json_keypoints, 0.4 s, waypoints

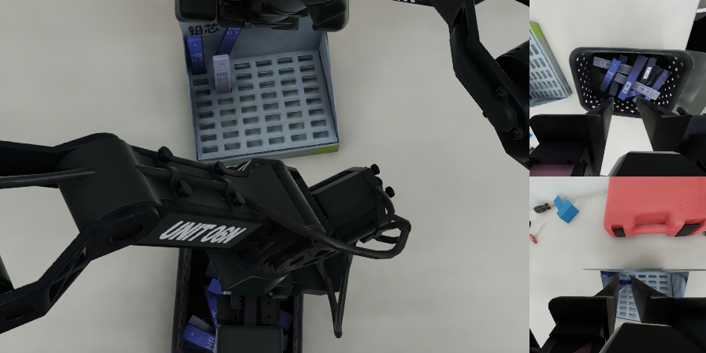R 489 -4 155, 42 31 -86, 14 -95 -27, 17. L 190 1 108, 12 12 -98, -99 3 -12, 32. Camera -13 -13 838, 40 -2 -92, -2 -100 1
{"right": {"points": [439.3, -41.1, 257.7, 486.9, 13.4, 160.2, 492.0, -22.3, 150.0]}, "left": {"points": [175.2, -14.1, 226.0, 164.1, 1.6, 104.7, 215.6, 0.0, 110.9]}}

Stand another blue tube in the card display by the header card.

{"right": {"points": [440.1, -38.1, 244.0, 488.8, 8.1, 144.0, 491.3, -10.9, 138.5]}, "left": {"points": [185.9, -12.9, 220.9, 161.1, 6.4, 102.1, 212.8, -4.4, 101.3]}}
